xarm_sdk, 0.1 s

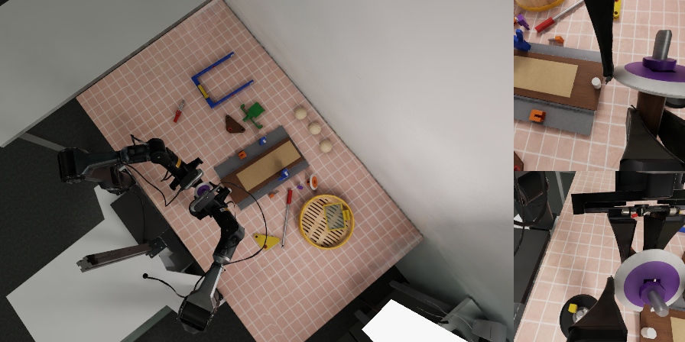R 257 13 224, -2 79 -61, 99 8 7, 67. L 256 58 195, 12 -58 -80, -99 -9 -9, 20. Camera 341 -178 1400, 9 11 -99, 78 -63 0
right.set_servo_cartesian([257.1, 13.4, 224.4, 173.2, -51.8, 99.8])
right.set_gripper_position(574)
left.set_servo_cartesian([255.7, 58.0, 195.3, -173.5, -36.0, -88.9])
left.set_gripper_position(170)

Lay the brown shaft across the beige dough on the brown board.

right.set_servo_cartesian([257.3, 10.4, 221.0, 172.4, -51.9, 100.5])
right.set_gripper_position(223)
left.set_servo_cartesian([255.9, 57.7, 195.4, -173.4, -36.0, -89.0])
left.set_gripper_position(0)
